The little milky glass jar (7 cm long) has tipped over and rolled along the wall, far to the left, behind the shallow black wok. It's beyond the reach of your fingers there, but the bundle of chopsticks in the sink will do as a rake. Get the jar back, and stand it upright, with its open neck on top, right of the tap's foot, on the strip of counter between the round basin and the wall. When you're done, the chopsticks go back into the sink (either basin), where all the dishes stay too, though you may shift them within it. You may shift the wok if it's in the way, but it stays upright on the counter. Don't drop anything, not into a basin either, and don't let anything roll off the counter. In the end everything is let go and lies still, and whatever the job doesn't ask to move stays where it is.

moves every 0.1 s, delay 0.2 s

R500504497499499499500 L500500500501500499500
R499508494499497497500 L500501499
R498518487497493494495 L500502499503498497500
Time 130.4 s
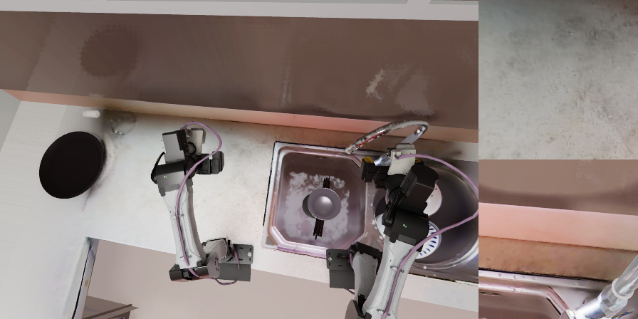C570 R572717316503554584600502495094 L437718325506588547600497492094

R496527480496490491495 L500503497504497495500
R492533476495486490493 L500501496506496494495
R487537475494482489495 L501499496507496493495
R485540477493479488493 L502499497508495492495
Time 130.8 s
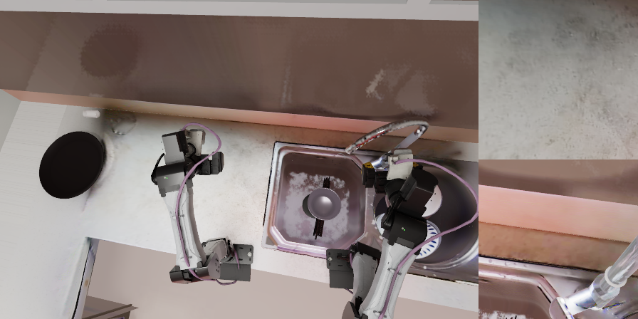C570 R572724312504556583600494500088 L436720324507587548600495494093

R483542479493478488500 L502500498508495491500
R480542481492476488494 L502500499508495491500
R479542483492475489500 L502499500508496491500
R478541487491474489494 L503499500508496491494
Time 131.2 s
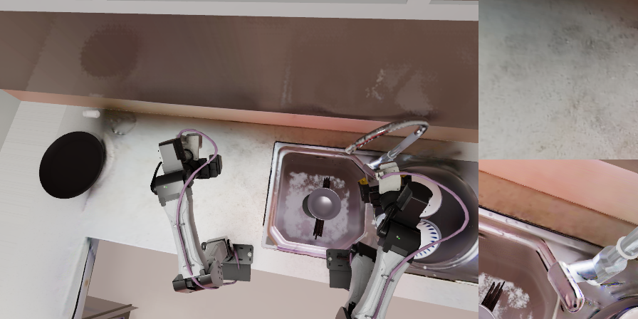C570 R569735306497561579597482518080 L436721322510584554599489499089

R478540488491473489500 L503499499508496492494
R476538490491472489494 L503499499508496492495
R476538492491472490500 L502499499509496492500
R477538493490472490494 L502499499509496491500
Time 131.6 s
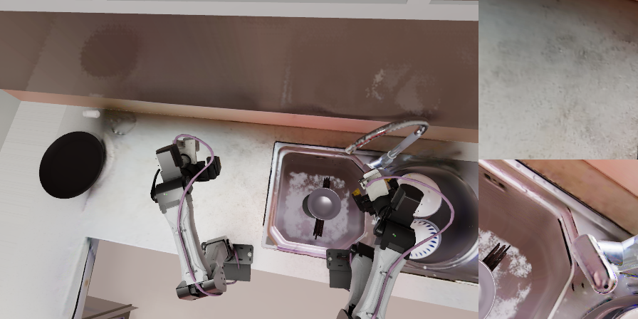C570 R564747303488569571587473541073 L436722322513580559598483502083

R479536494490473490500 L502499499509496491500
R481534495491474490495 L502498500509496491495
R482534495492475489500 L502498500509496491495
R483534495492475489495 L502498500509496491495
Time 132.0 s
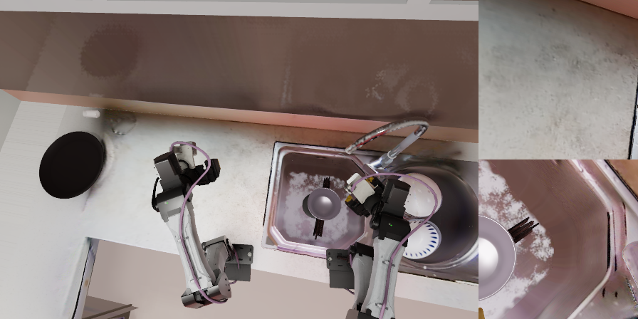C570 R557758303477578558570472565066 L435723320515575565597476506080

R483533495492475488500 L503499500509496492500
R485532496492475488494 L503498500509497492495
R485533495492476488500 L502498500509497492500
R486533495492476489494 L501498500509496491500
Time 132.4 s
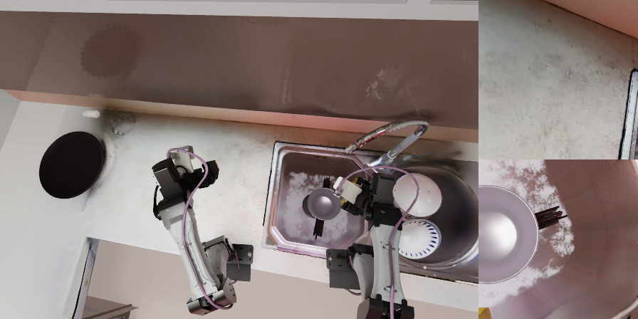C570 R551769303473586544548473583060 L435724319516569570595469509074

R485532494492476489500 L501499500509497491500
R486533495492475489494 L502499499509497492495
R486533494492475489500 L502498500509497492495
R487533495492475488495 L503498499509497492500
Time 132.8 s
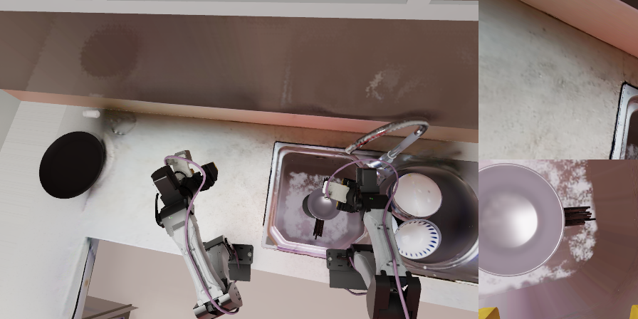C570 R546779304474592529523477594053 L434725318517564575592462511070

R487532496492475488500 L502497500509497492500
R487530498492476488500 L501498499509497492500
R488527502493476488500 L501498499509497492500
R487522508494476489500 L501498499509497492500
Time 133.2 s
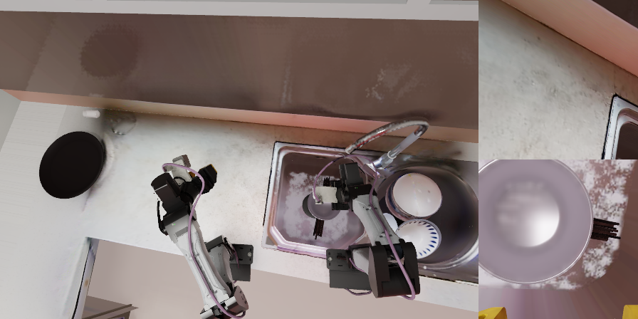C570 R541790303479597514496485599049 L433726317517558580589456513068

R487521509493475489500 L502498499509498492500
R487520508492475488500 L501498499509498492500
R488520506491475488500 L501498499509498492500
R489518504490476487500 L501498499509498492500
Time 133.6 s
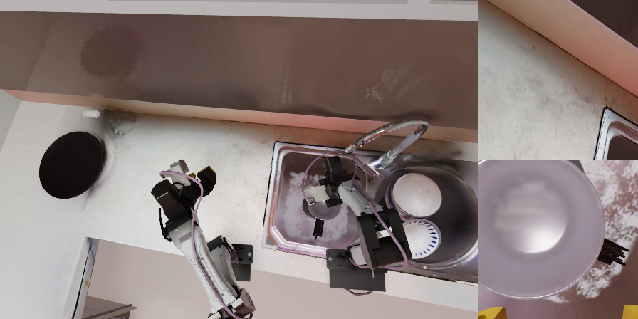C570 R536798308487599505472492596049 L432727316517551584585449514068

R492516501490478488500 L502497499509499493500
R496512495490482489500 L502496500508499494500
R499510490489485490500 L502496500507500495500
R501509487489487490500 L502496500506500496500
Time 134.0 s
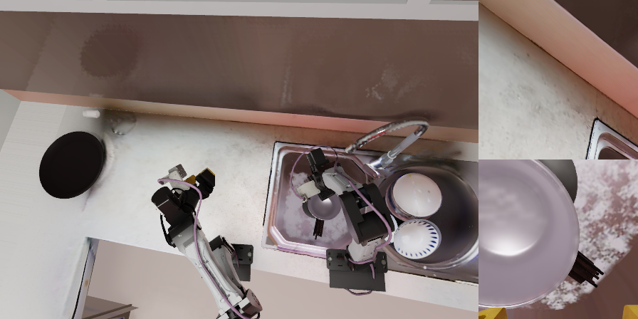C570 R530804315497600499450499587049 L432728314516544588581442514068

R501508487489488491500 L502498500505500496500
R502507486489489492500 L502498500505500496500
R503506485489490492500 L502497500505500497500
R502506485489491492500 L501497500504500497500
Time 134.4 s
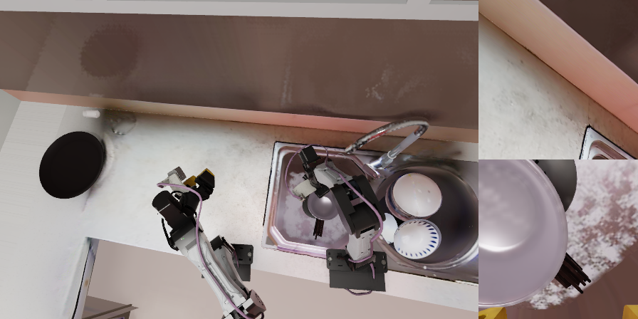C570 R528806316502600497442504581049 L432728314516541590579440513068

R502507484489491492500 L502498500504500497500
R504506484490492493500 L501498500504501498500
R506504483490494494500 L502498500503501498500
R508501482491496495500 L502497500503501499500
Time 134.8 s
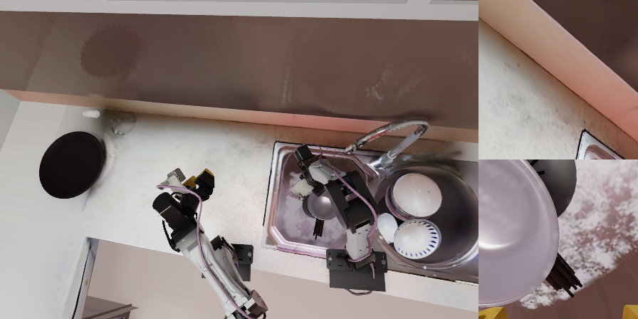C570 R527808317506600495437507577049 L432728314516539591577438513068

R507501482491497495500 L502497500503501499500
R507501482491498495500 L502497500
R507501482491498495500 L502498500
R506501483492498496500
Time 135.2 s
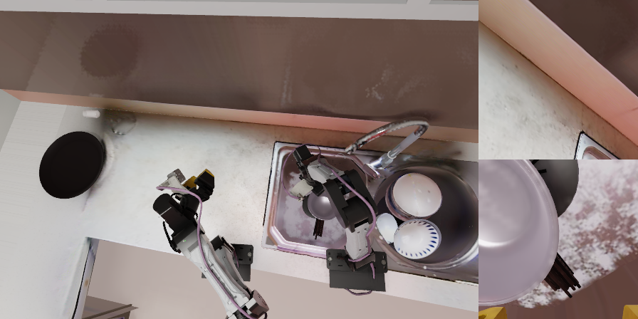C570 R527808317507600494436509576049 L432728314517537591577437512068

R505500486494499497500
R504499491496499498500
R503500494497500499500
R502500497
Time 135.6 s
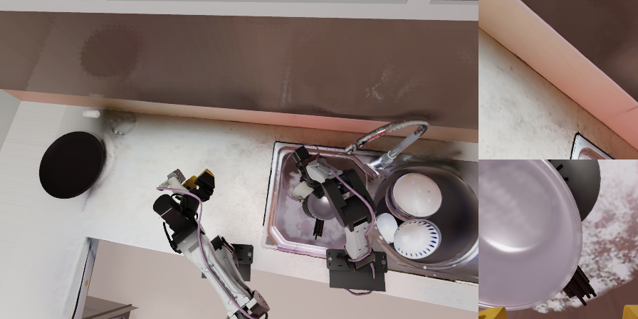C570 R528808313510599489435515575049 L432727314517536592577437510068

hold
hold
hold
hold
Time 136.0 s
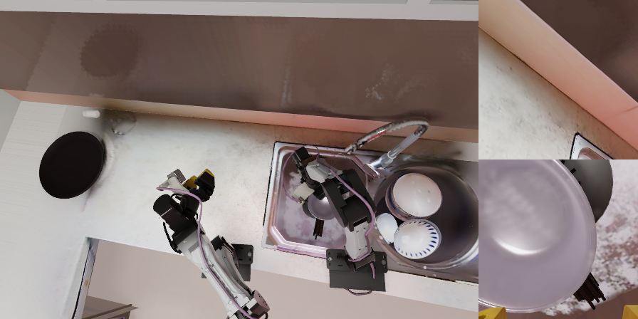C570 R528808312511599487435517574049 L432727314517536592577437510068

R499505501
R498510502500500500500
R496522503499499499500
R493530505
R491534507501499500500
R491530508
R491521510503499501500
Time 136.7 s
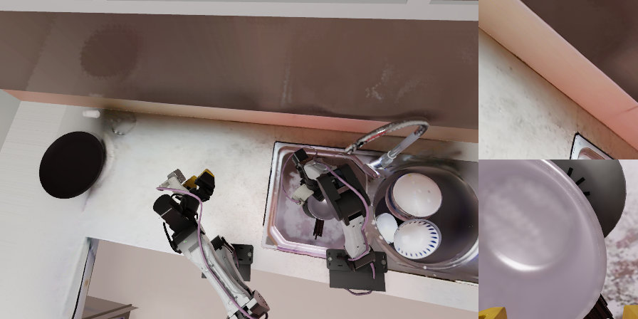C570 R529817311513597481435523572049 L432727314517536592577437510068

R493517509504500501500
R495515508504500501500
R497513505504500501500
R498512504503500501500
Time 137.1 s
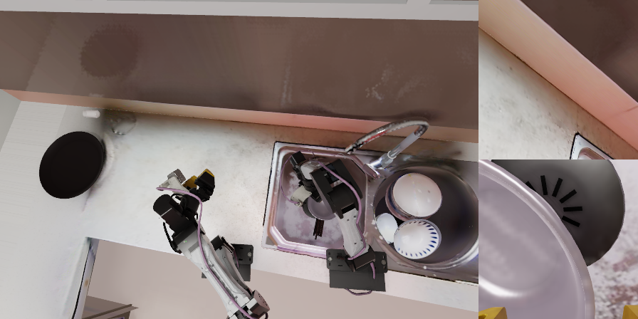C570 R527823312513597482434523572049 L432727314517536592577437510068

R499511503503500501500
R500512501
R501512499
R502511498
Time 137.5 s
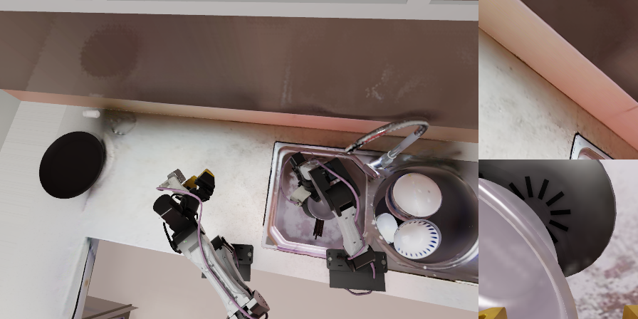C570 R527826313513598483434521572049 L432727314517536592577437510068

R502510498
R501508499501500500470
R501505500501500500470
R501504500501500500485
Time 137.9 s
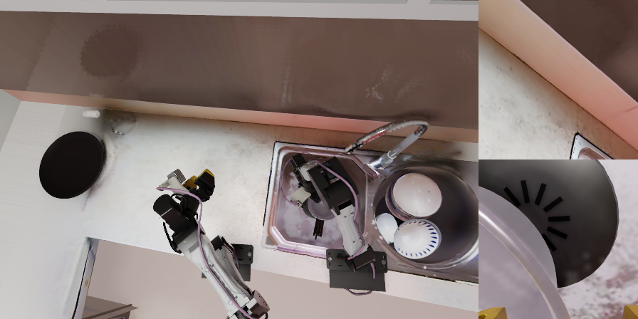C570 R527829312513598483434521572034 L432727314517536592577437510068

R501502501
R501502501
R501502500
R501502500501500500480
R501502500501500500480
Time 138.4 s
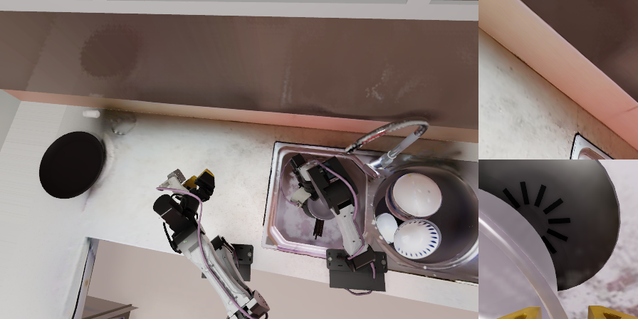C570 R527829312513598483434521572019 L432727314517536592577437510068

R499501502502500500492
R498502504502500501492
R498502504502500501492
R498502504
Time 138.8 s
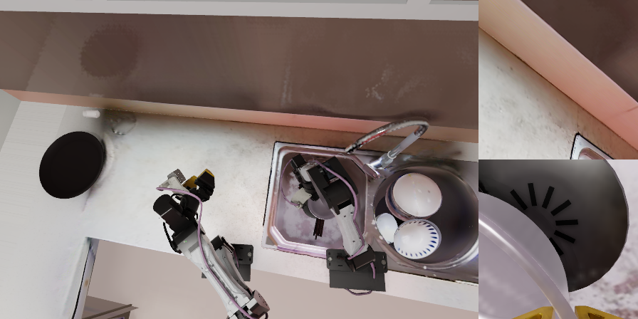C570 R528829311514597482434522572008 L432727314517536592577437510068

R498502504
R498502504
R498502504
R498502504
R498502504
R498502504
R498502504
R498499504
R498496504
R498488504
R498480504
R498473504
R496469506503500502493
R497470505503501502494
R499473501
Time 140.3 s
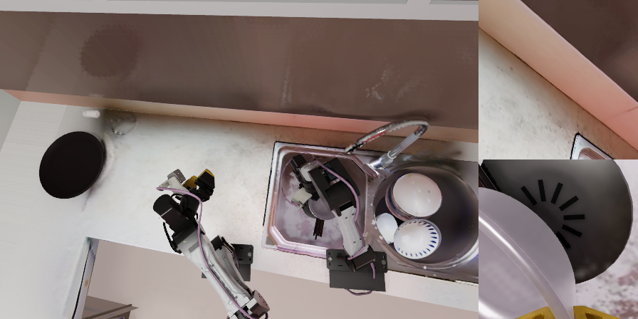C570 R528825312513598484434521572006 L432727314517536592577437510068

R501480498
R502485496
R502488496
R501488497
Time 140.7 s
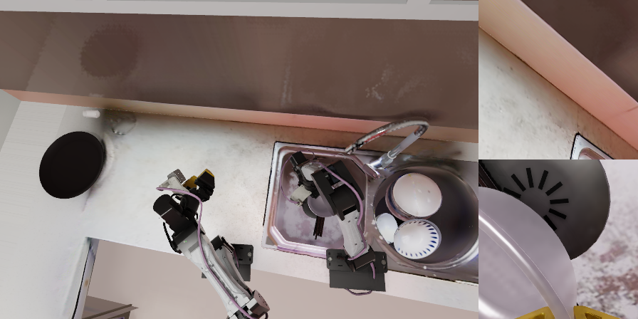C570 R527822313512598486434519573006 L432727314517536592577437510068

R501488497
R501488498
R500490498
R500493499
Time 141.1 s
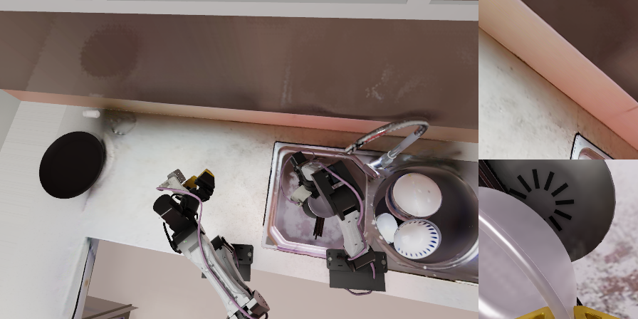C570 R527820312513598485434520572006 L432727314517536592577437510068

R500497499
hold
hold
hold
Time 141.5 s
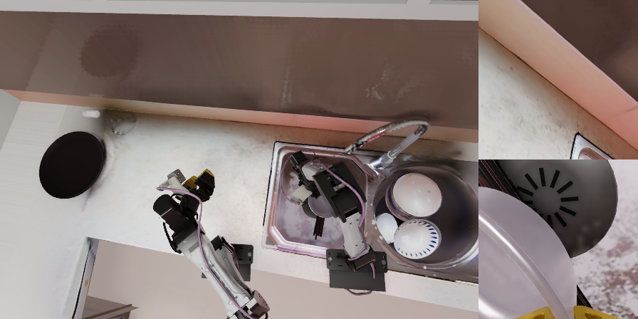C570 R528819312513598484434520572006 L432727314517536592577437510068

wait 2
R499500501500503500494
R499500502500505500494
R499501502499512501494
R499501504498518501494
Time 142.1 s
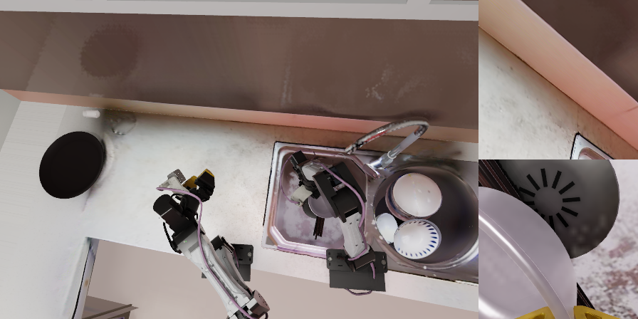C570 R528819312513598484435520574006 L432727314517536592577437510068

R500501504497524501494
R501503502496527500494
R501506497495528500494
R501508493494528500494
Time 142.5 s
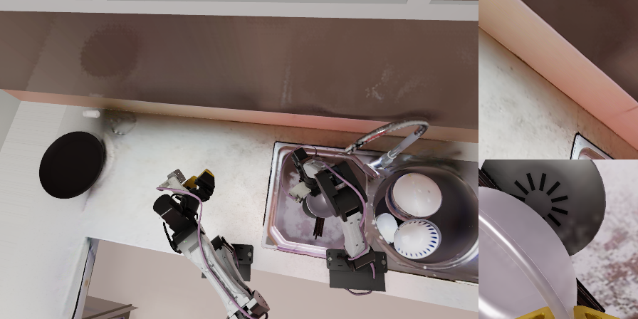C570 R527817314508598483450519585006 L432727314517536592577437510068

R500510491493529500494
R500510491493529500494
R499510490493529501494
R498509490494529501494
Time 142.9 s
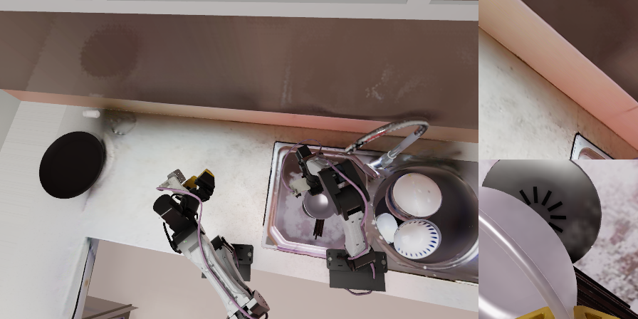C570 R527817314502598479475521595006 L432727314517536592577437510068

R498510487494530501494
R497510485494530501494
R496510486495530501494
R494508490496530502494
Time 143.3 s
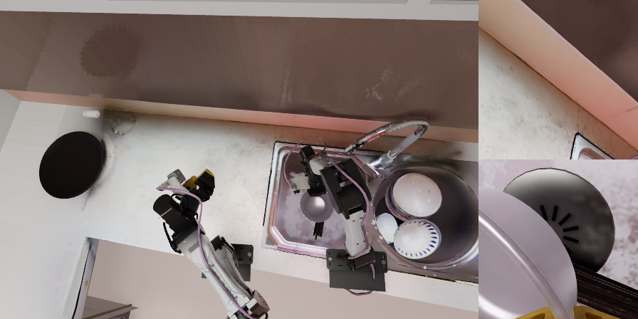C570 R528818310496597475502526597006 L432727314517536592577437510068

R492507492498530503494
R491506493499530503494
R490507493499530503494
R488509494500531504494
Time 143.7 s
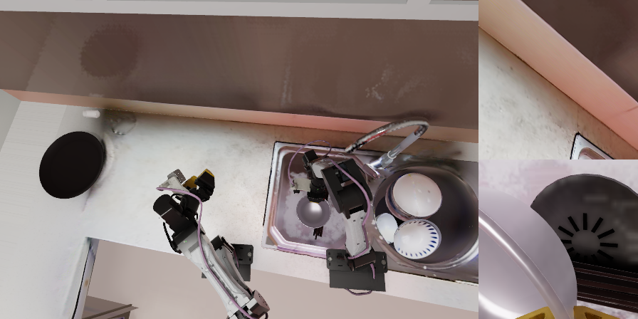C570 R528820305490595471529530591006 L432727314517536592577437510068

R487513494501531504494
R486515493501531504494
R484517495501531504494
R482518496502530505494
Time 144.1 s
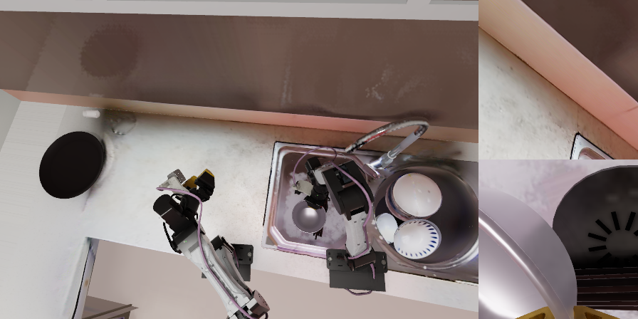C570 R527824298483595472554533578006 L432727314517536592577437510068

R481519497503528505494
R481519496502524505494
R483515500502518505494
R485516503502513505494
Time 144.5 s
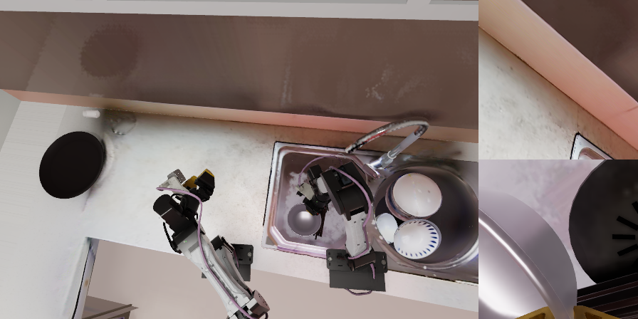C570 R525828294476595478573532560006 L432727314517536592577437510068

R489517502502509504494
R491517500501506503494
R492516499501503503494
R492515500501502503494
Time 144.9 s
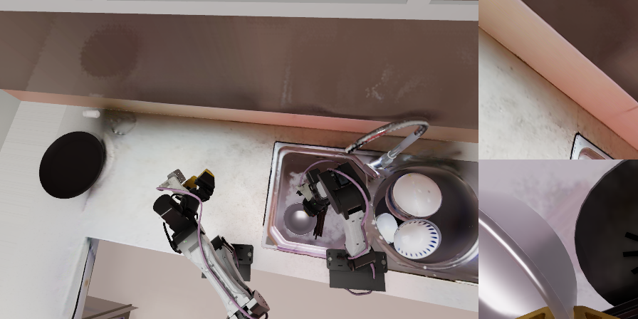C570 R523831294473595483580532551006 L432727314517536592577437510068

R493515500501501503494
R494514499500500503494
R494513500501499503494
R494510501501499504494
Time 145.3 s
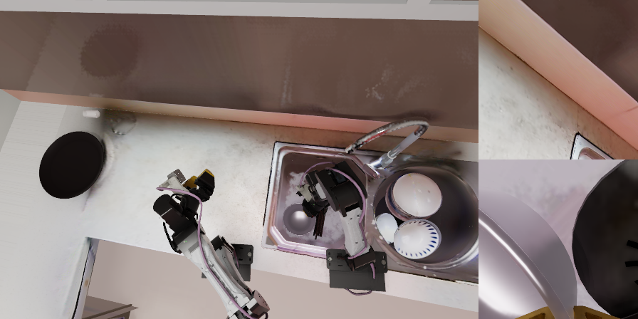C570 R523834294473595483581532549006 L432727314517536592577437510068

R493508502501499504494
R493507502501499504494
R494507501501499503494
R494507501501499503494
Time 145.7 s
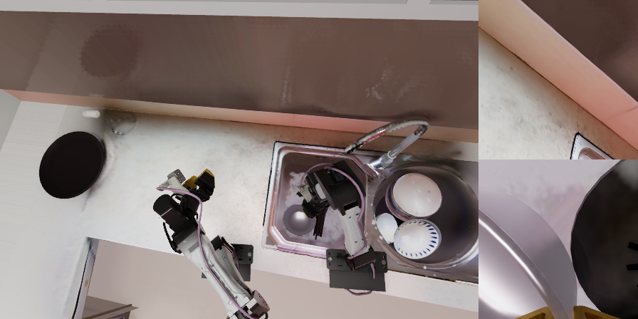C570 R523834294472595483581533549006 L432727314517536592577437510068

R494507501501499503494
R495506501501499503494
R496503502
R498502502
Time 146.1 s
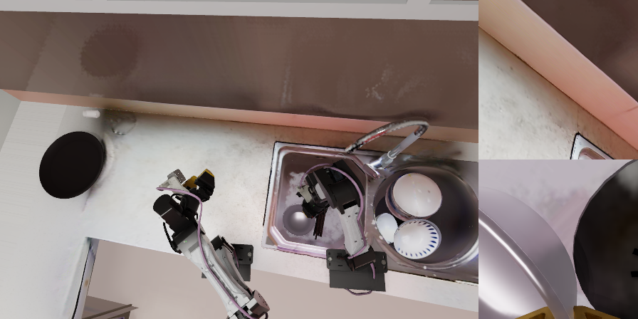C570 R521836294470594483580535549006 L432727314517536592577437510068

R500502502
R501501502
R502501502
R502501502
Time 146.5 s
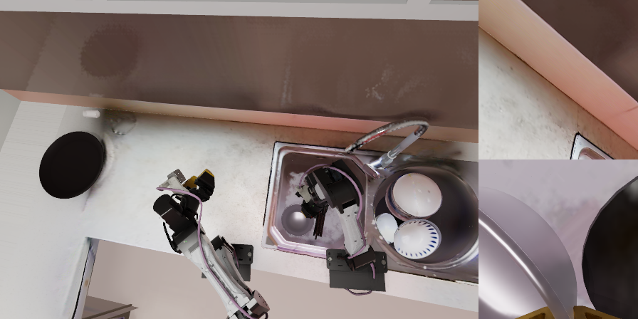C570 R521836294469593483579536550006 L432727314517536592577437510068

R502501502
R502501502
R502501502
R502501502
R502501502
R502501502
R501501501
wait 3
R501501501500500499528
R501501501500500499527
R500500500500500500519
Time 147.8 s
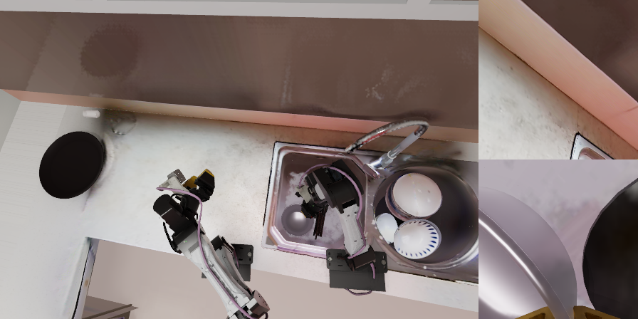C570 R521836295470594484579534551013 L432727314517536592577437510068

R499497496
R499497494497501501500
R499497494497501501500
R501492495497501501500
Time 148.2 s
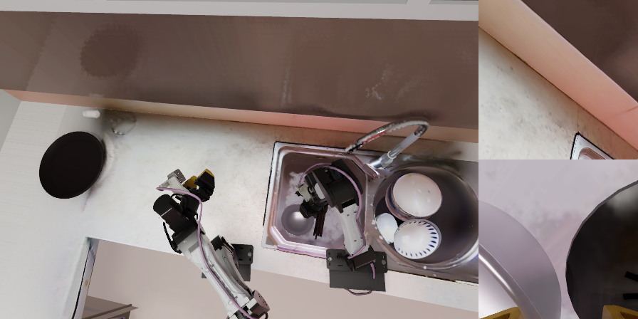C570 R521837296471595486579532552032 L432727314517536592577437510068

R502488496497501501500
R504476499
R505464505
R507460509500503501500
R510462507500506499500
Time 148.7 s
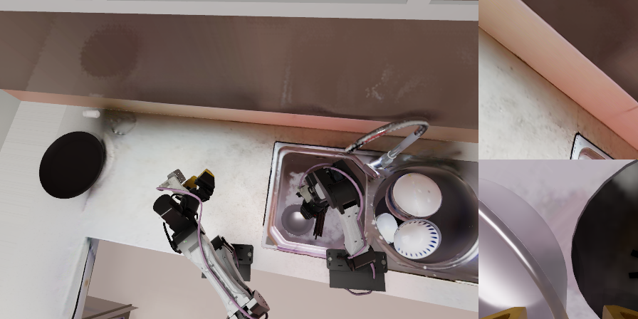C570 R523831296471595485580533551032 L432727314517536592577437510068

R513473502498512495509
R515480500497517492509
R517486502498522490512
R518488505499525488508
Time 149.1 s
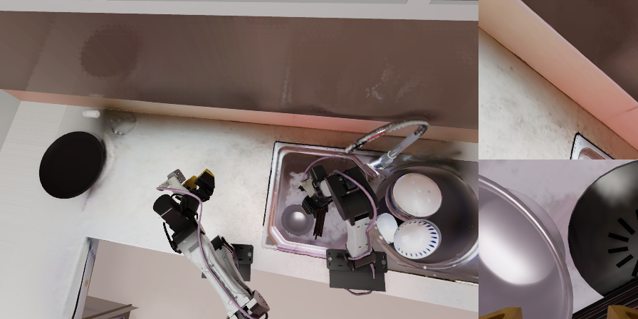C570 R525823298472595488584531545040 L432727314517536592577437510068

R518488508500527488510
R518488510501528487507
R519488510501529487509
R520488508502529487506
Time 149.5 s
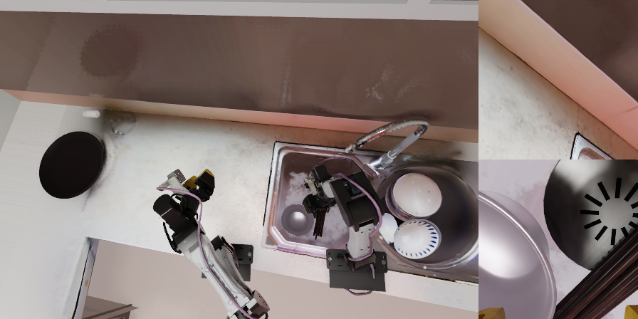C570 R530820300480598493595521523054 L432727314517536592577437510068

R520489508502529488505
R519490507502527489500
R516491507502523490500
R514491506502520491500
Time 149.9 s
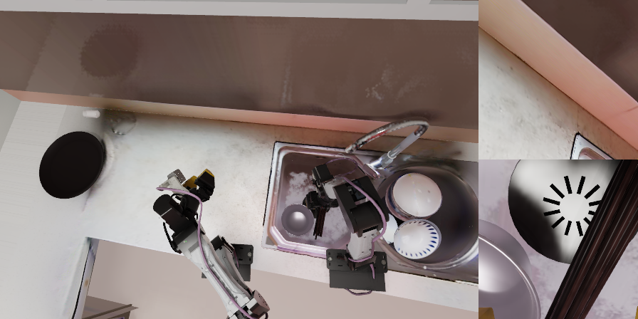C570 R533818301488599497599512502060 L432727314517536592577437510068

R514491506502518492500
R513490507503518492500
R511491507503515494500
R510492507503513494500
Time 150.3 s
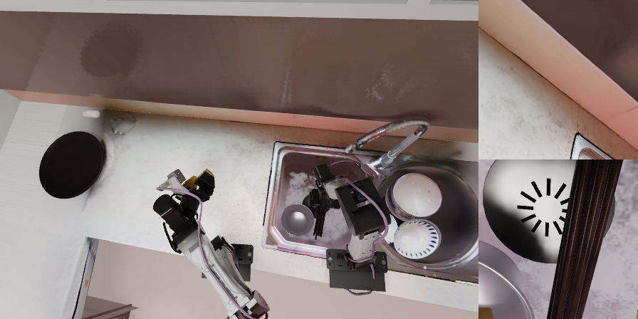C570 R536816301495600498599505486060 L432727314517536592577437510068

R509492507503512495500
R507493507503510496500
R506493508504507497500
R504493508504505498500
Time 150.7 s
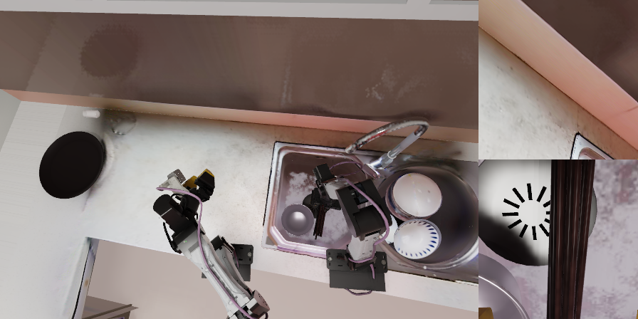C570 R538816301499600498597501477060 L432727314517536592577437510068

R504493508503504498500
R504494507503504498500
R504494507503503498500
R502494507503503499500
